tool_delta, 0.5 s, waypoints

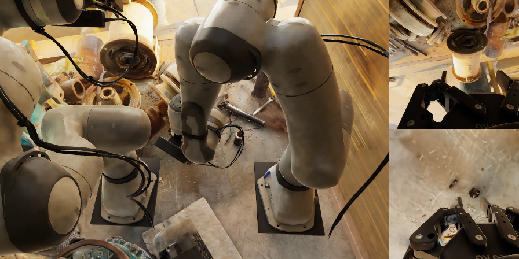R -59 987 481, -1 100 4, -83 -3 56, 37. L -277 508 683, 2 88 48, -100 -1 7, 88. Camera 1049, -2 86 50, 100 3 0

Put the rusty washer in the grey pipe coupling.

R505511495503508510500
